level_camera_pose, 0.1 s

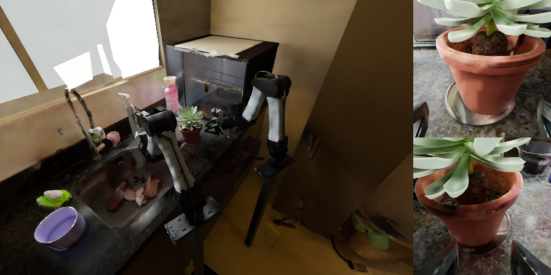R 4 583 827, -96 28 3, 4 1 100, 49. L -150 598 755, 64 11 76, 77 -2 -64, 98. Camera 661, 0 62 79, 100 0 0
R501646457404528503504501600049 L462649439564511576577498436098

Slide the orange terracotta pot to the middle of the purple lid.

R501646457404528503504501600048 L463649439564510576577498436098
